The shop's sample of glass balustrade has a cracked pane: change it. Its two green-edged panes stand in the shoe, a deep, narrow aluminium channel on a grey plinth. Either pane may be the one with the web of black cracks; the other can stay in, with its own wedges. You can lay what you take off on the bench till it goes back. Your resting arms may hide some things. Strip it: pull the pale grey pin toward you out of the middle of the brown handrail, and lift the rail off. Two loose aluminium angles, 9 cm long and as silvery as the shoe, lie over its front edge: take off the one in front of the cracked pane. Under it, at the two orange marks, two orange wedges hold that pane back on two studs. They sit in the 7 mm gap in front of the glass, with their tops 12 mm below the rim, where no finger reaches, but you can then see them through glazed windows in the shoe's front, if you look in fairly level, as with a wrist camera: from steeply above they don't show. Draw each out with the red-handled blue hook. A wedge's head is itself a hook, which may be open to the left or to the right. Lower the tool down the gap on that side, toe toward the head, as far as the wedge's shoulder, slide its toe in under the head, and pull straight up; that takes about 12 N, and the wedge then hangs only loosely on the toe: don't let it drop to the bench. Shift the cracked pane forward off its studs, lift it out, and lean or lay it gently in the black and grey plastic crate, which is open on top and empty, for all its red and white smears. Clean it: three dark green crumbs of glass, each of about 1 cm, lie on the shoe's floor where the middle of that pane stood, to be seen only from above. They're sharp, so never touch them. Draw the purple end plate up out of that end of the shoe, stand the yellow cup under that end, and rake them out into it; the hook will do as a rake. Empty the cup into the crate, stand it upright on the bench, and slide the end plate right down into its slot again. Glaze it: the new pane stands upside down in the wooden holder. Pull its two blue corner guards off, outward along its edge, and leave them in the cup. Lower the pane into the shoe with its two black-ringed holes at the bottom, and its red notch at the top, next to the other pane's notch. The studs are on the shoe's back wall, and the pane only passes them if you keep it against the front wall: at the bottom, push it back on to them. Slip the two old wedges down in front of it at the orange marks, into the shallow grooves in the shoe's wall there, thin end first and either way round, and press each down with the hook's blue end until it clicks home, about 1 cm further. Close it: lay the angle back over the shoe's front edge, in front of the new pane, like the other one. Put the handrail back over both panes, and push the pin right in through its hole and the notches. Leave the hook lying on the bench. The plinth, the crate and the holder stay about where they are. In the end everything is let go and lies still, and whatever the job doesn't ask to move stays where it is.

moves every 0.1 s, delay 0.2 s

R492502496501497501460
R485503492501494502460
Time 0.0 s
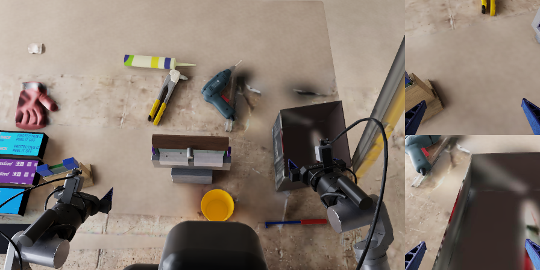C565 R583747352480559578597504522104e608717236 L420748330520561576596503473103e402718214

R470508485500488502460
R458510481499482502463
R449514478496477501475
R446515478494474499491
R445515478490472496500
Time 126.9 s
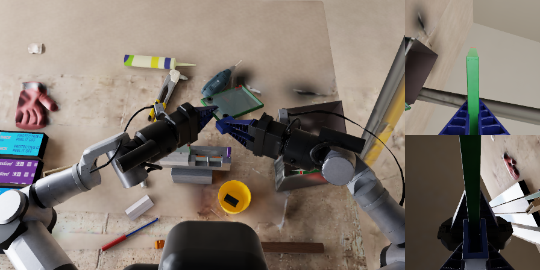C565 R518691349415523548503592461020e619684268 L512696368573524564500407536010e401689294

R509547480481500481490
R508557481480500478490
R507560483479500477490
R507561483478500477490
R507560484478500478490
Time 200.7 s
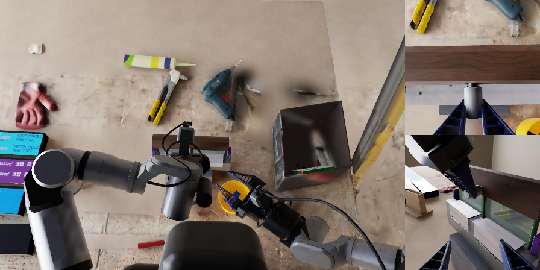C565 R516736331420503560560497580052e620690262 L493735349503578563600500496018e428664310

L499500502
L500500502
L500500502
L499500502
L499500502
L500500502
L500500502
L499500502
L499500502
L500500502
L500500502
L499500502500500500524
L499500502500500500524
L500500501500499500515
hold
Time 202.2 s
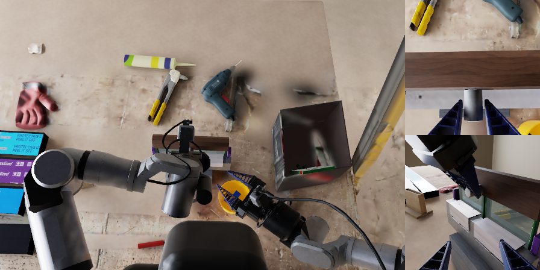C565 R516736331420503560560497580052e620690262 L493735350503578563600500496038e428664310

hold
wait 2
L499493494
L499486489
L500477484
L500473479
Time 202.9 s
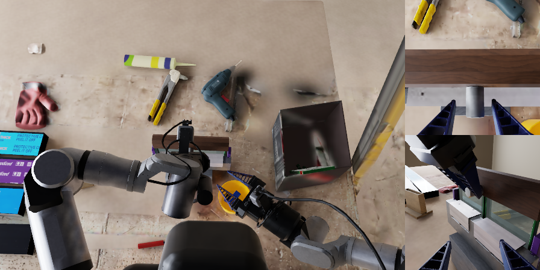C565 R516736331420503560560497580052e620690262 L492732348502578562600500497040e428662309

L501477484
L501484489
L500492495
L500497499
hold
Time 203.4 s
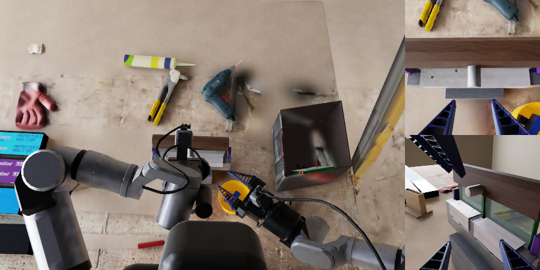C565 R516736331420503560560497580052e620690262 L492723341502578563600500497040e428657308

hold
hold
hold
hold
hold
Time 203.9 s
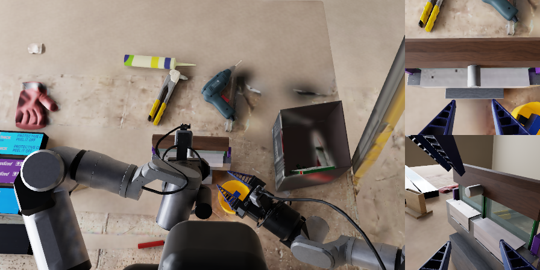C565 R516736331420503560560497580052e620690262 L492723341502578563600500497040e428657308

hold
hold
hold
hold
hold
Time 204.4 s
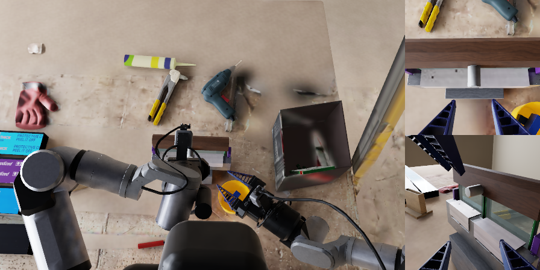C565 R516736331420503560560497580052e620690262 L492723341502578563600500497040e428657308

hold
hold
hold
hold
hold
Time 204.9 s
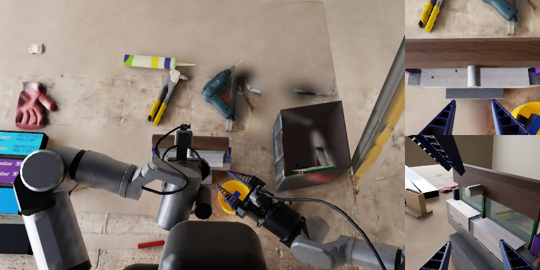C565 R516736331420503560560497580052e620690262 L492723341502578563600500497040e428657308

done
